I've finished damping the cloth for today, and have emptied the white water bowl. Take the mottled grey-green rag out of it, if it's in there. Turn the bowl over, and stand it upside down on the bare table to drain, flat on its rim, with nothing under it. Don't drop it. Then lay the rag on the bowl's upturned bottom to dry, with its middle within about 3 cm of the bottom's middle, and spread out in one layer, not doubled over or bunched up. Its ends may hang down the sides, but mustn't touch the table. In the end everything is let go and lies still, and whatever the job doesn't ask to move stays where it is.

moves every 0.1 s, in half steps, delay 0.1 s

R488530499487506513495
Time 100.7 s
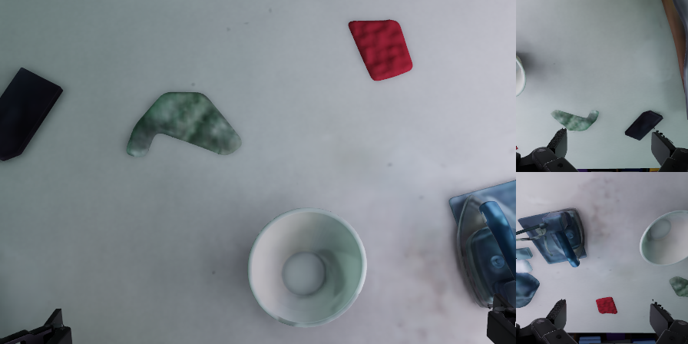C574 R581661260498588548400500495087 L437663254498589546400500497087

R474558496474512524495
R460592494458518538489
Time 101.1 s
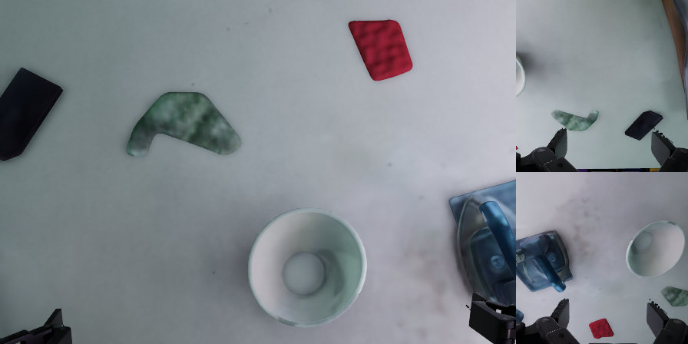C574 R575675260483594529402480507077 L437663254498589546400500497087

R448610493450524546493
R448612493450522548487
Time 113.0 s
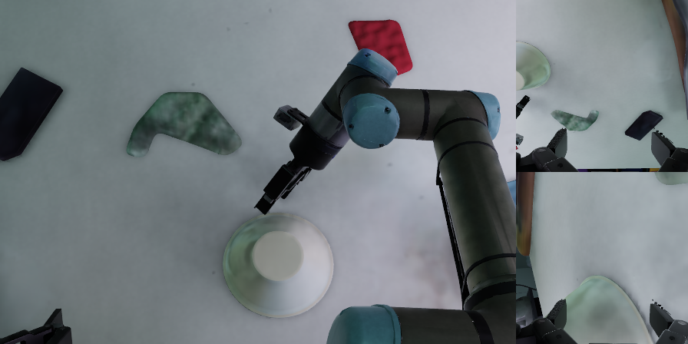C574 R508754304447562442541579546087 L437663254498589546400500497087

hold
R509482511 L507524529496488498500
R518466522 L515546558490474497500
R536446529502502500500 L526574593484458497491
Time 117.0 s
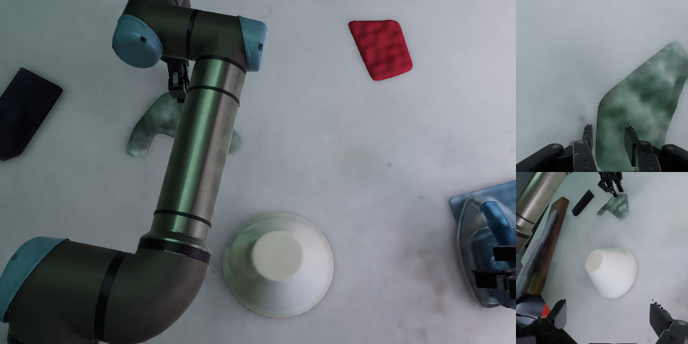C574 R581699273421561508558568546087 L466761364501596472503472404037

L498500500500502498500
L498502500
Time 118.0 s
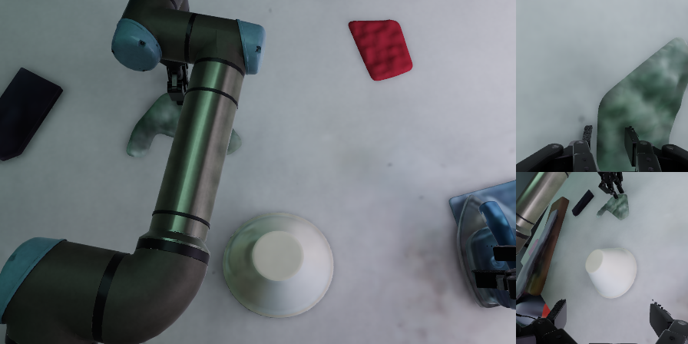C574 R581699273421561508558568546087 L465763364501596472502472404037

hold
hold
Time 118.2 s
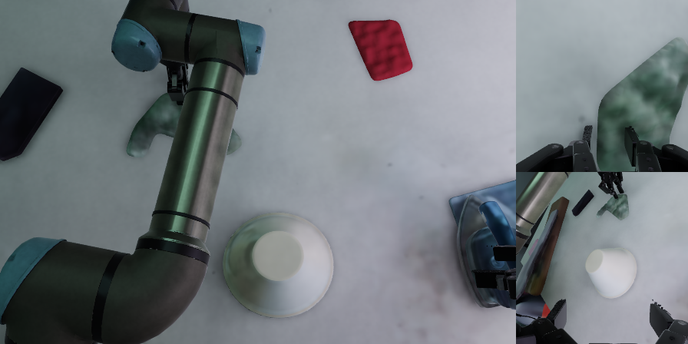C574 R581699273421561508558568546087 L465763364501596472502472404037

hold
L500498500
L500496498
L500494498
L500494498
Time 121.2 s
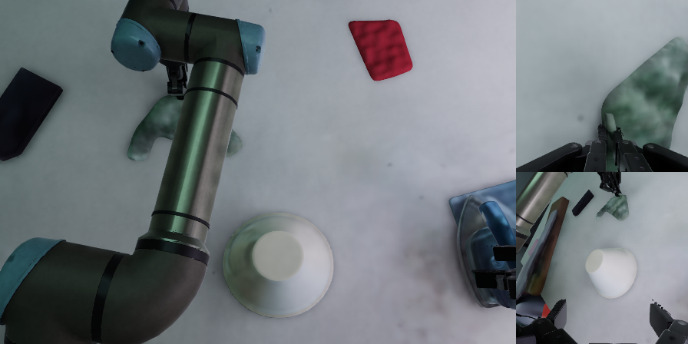C574 R581699273421561508558568546087 L465763363501596472502472404009

L501450490509512493492
L501432488513514491492
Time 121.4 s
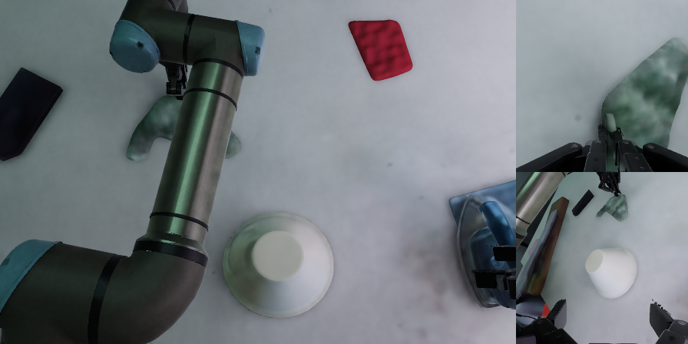C574 R581699273421561508558568546087 L465759362502597474499474403009

L501408484517520487492
L502396480519524486492
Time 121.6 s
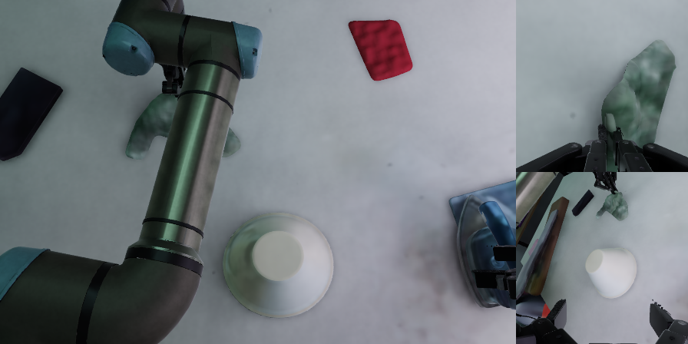C574 R581699273421561508558568546087 L466752361504598479492479403009

L502386480520526484492
L502388480519526486492
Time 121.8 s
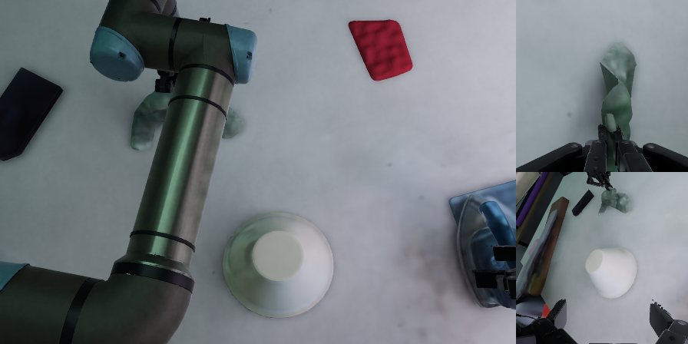C574 R581699273421561508558568546087 L466742359507598484483486403009

L502390478519526486492
L502392474519526486492
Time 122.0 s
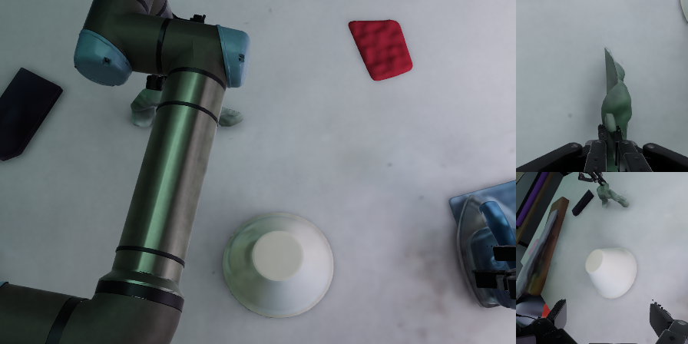C574 R581699273421561508558568546087 L466733357511599489474492404009

L501408462517530485492
L502422450513534489492
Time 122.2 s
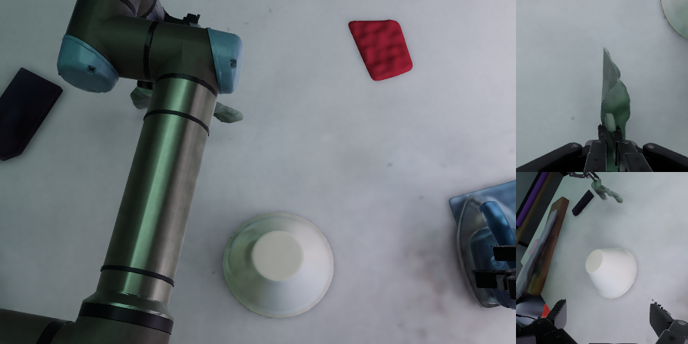C574 R581699273421561508558568546087 L466724354515599494466499406009

L504446430509540493492
L505460416507544495492
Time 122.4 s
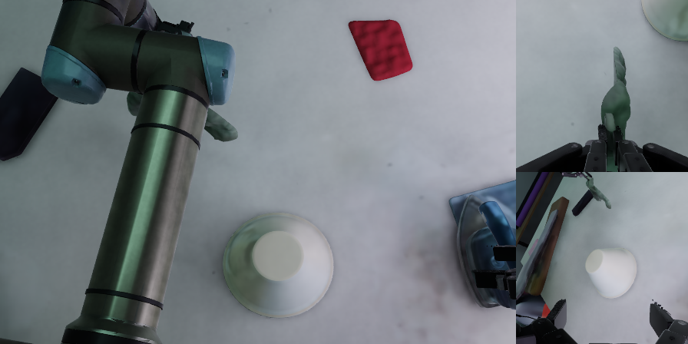C574 R581699273421561508558568546087 L466718349516599495454503411009

L507478400502548496492
L505486394502550498492
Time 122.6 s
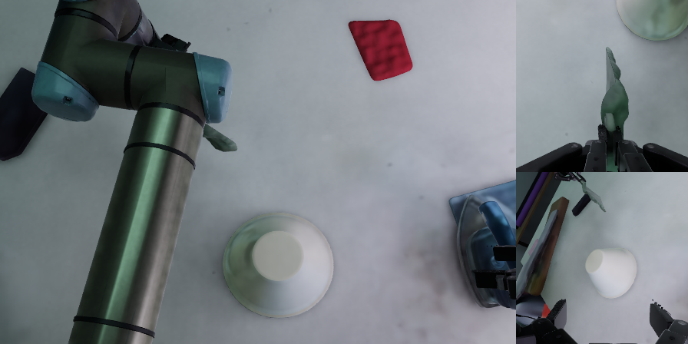C574 R581699273421561508558568546087 L466716340517598493442505419009

L506492390500552500492
L506492390502552500492
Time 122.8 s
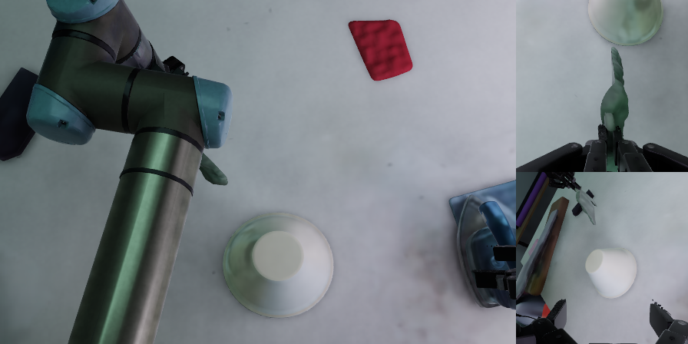C574 R581699273421561508558568546087 L467716330516598491429505430009

L506490392500552500492
L506492390500552500492
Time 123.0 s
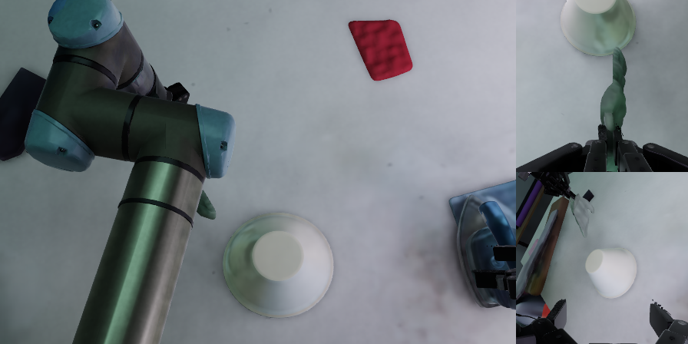C574 R581699273421561508558568546087 L467715320514598488418505442009

L506492390500552500492
L506494388502552500492
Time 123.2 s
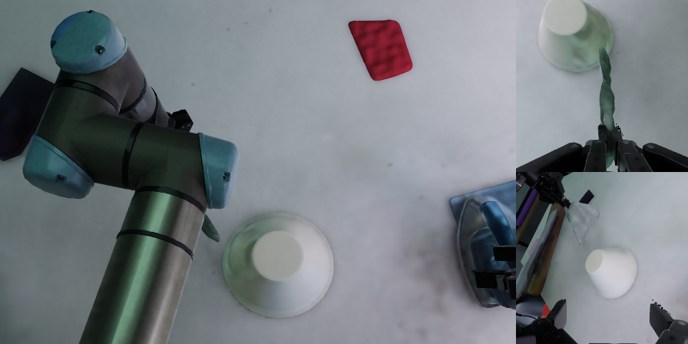C574 R581699273421561508558568546087 L468715310512598486410504457009

L504492392502552500492
L504494392500552500492
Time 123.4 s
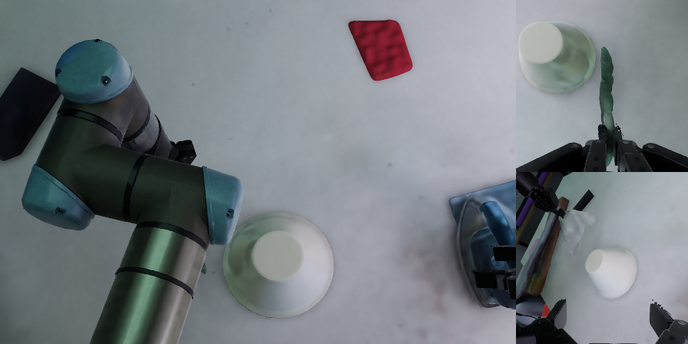C574 R581699273421561508558568546087 L468715300509598485404505472009

L504494404500546500492
L505496416500538498492
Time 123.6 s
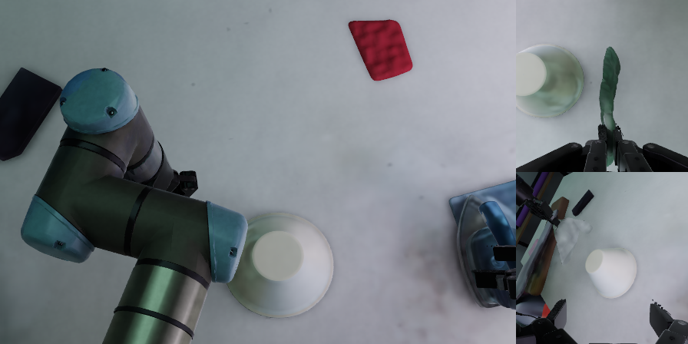C574 R581699273421561508558568546087 L468714290507598483401505488009

L503496440500528500492
L502496454500522500492
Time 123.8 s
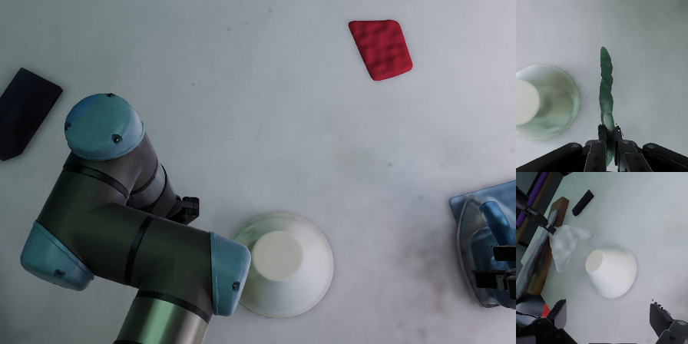C574 R581699273421561508558568546087 L469714284506598482400505498009

L500498476500512500492
L501498488
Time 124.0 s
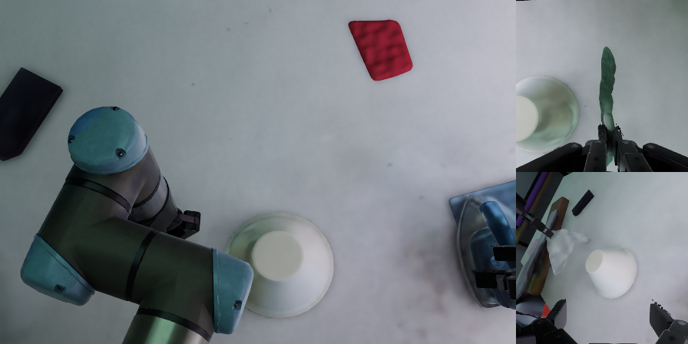C574 R581699273421561508558568546087 L469714281504598482400505503009

hold
hold
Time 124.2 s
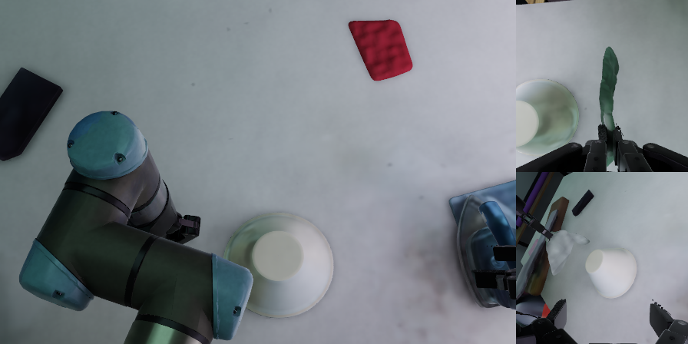C574 R581699273421561508558568546087 L469714281504598482400505503009

hold
hold
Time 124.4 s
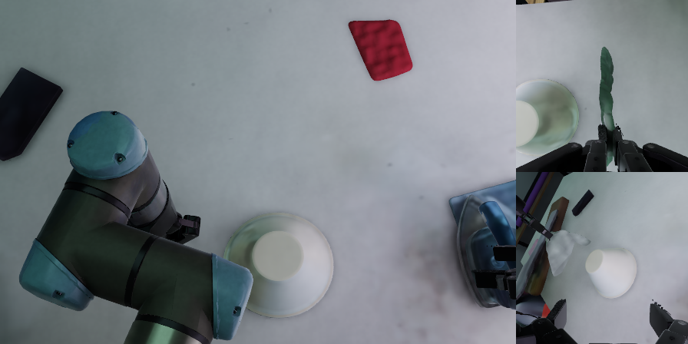C574 R581699273421561508558568546087 L469714281504598482400505503009

hold
hold
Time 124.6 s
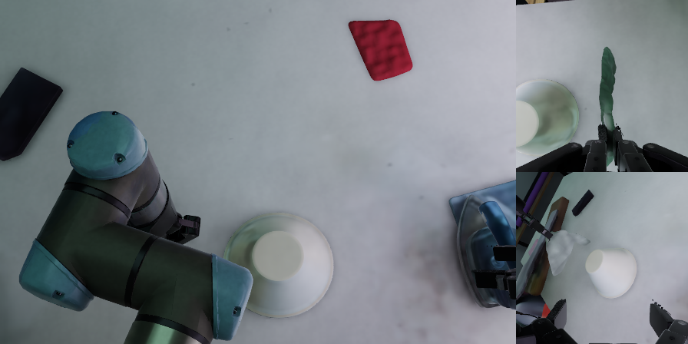C574 R581699273421561508558568546087 L469714281505598482400505503009

hold
hold
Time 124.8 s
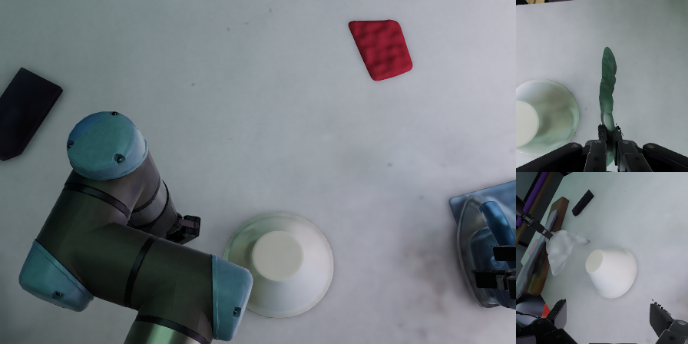C574 R581699273421561508558568546087 L469714281505598482400505503009

hold
hold
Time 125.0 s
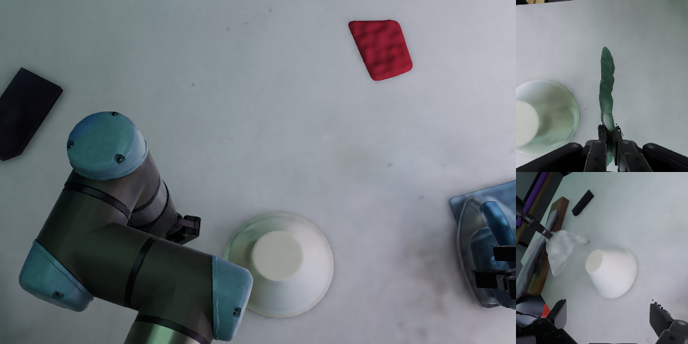C574 R581699273421561508558568546087 L469714281505598482400505503009

hold
hold
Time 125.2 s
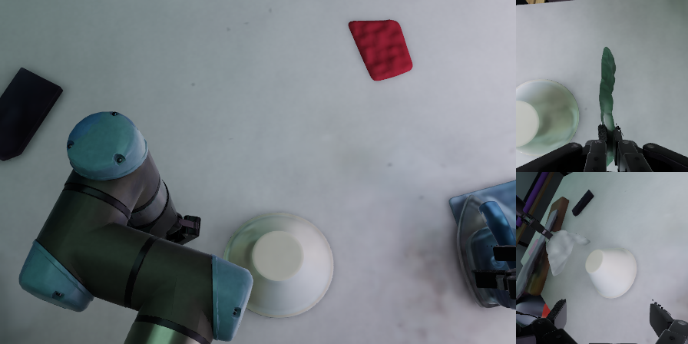C574 R581699273421561508558568546087 L469714281505598482400505503009

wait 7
L512502497
L526504496502500502492
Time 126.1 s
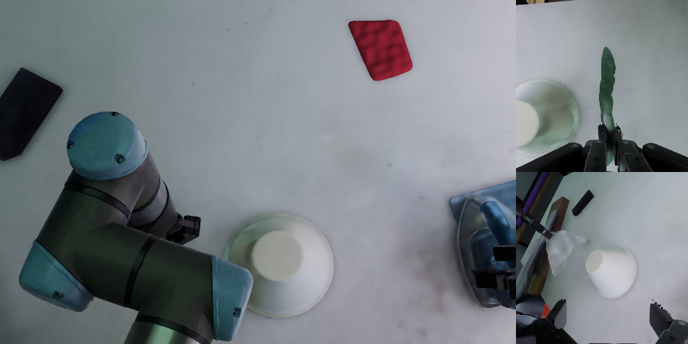C574 R581699273421561508558568546087 L469714281505598482400505503009

L551506494502500504492
L563508494503500506492
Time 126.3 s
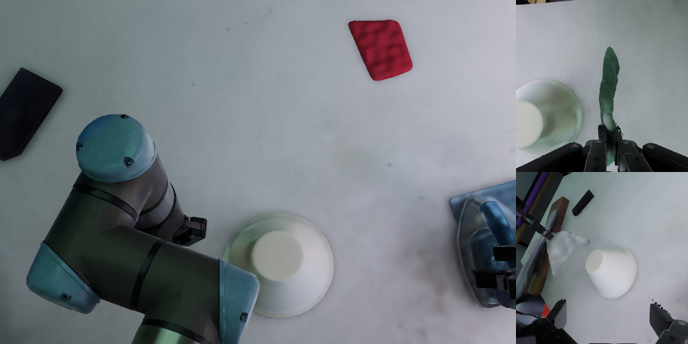C574 R581699273421561508558568546087 L473714280504598483400504503009

L581512491503500506492
L591516490503502508492
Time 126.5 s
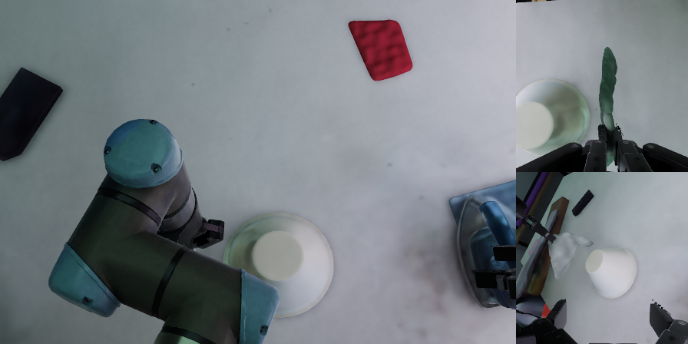C574 R581699273421561508558568546087 L480715280502599484400502503009

L593518492505502507492
L587524494505502507492
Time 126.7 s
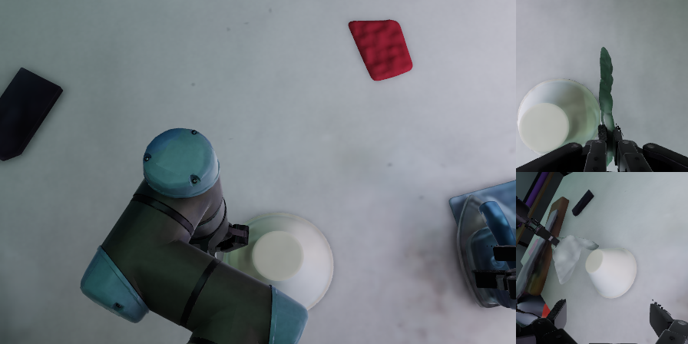C574 R581699273421561508558568546087 L489716279499599485400500504009

L579526497508500505492
L577528497506500505492
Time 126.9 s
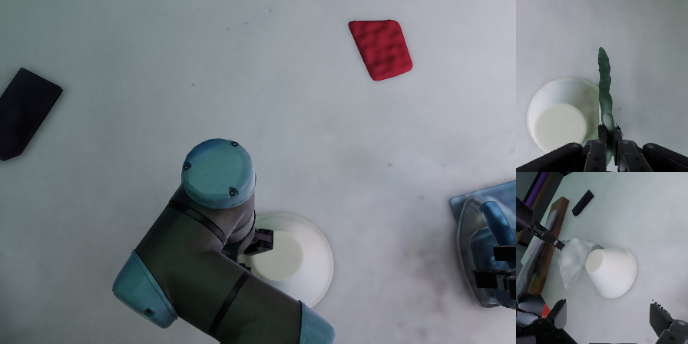C574 R581699273421561508558568546087 L497718278498599488400498504009

L574528499508500505492
L574528499508500505492
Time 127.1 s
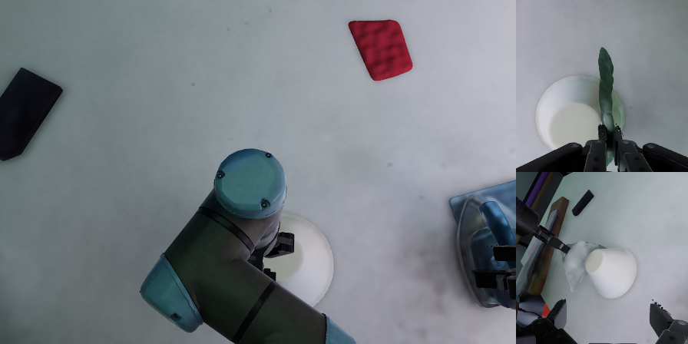C574 R581699273421561508558568546087 L504721278497599490400497504009

L570530498508500505492
L566532498506500505492
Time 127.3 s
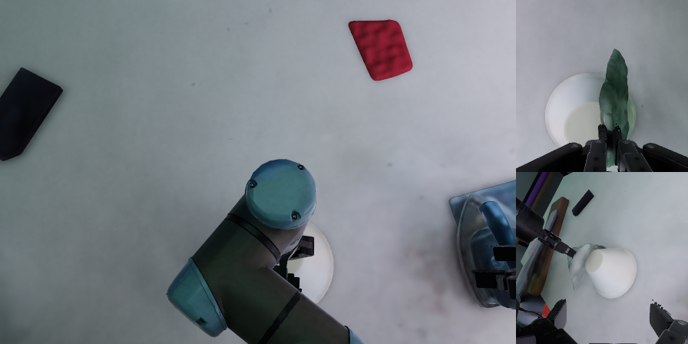C574 R581699273421561508558568546087 L511723278495600493400495504009

L558536499505500507492
L554538501507500509492
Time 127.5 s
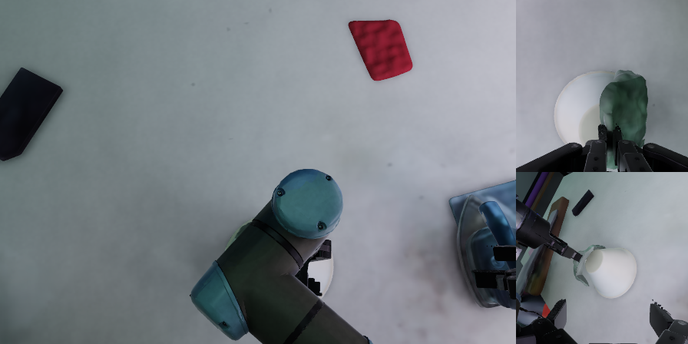C574 R581699273421561508558568546087 L516726278494600494400494504009

L550540500507500509492
L546542500507500509492
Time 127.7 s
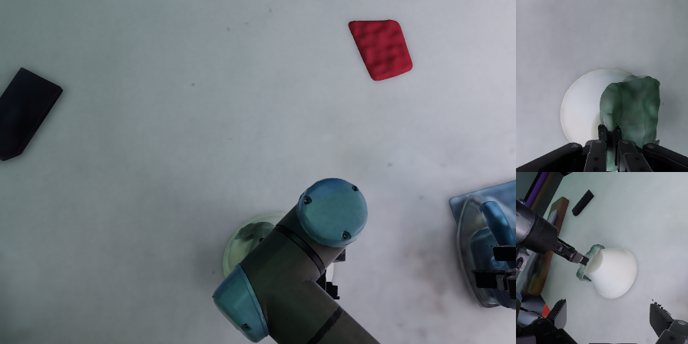C574 R581699273421561508558568546087 L521730278491600497400491503009

L538538499505500507492
L532532499505500507492
